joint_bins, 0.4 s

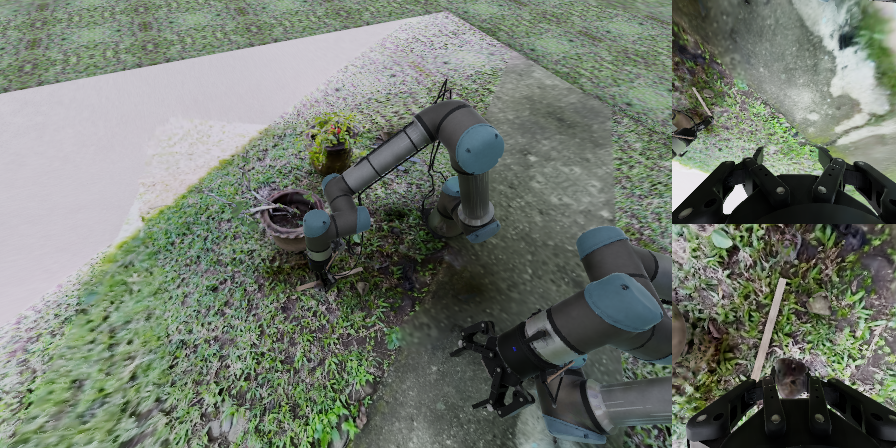R joints 96 -68 102 -123 -84 -18, 563 -84 88, -2 10 -99, -41 90 10, 43. L joints 72 -127 111 -102 -81 -16, 371 368 448, 49 0 -87, -1 100 0, 88. Camera 645 492 1130, -13 -62 -78, -98 21 0

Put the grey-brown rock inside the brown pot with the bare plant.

114 124 110 150 124 72 9 128 128 128 128 128 128 255
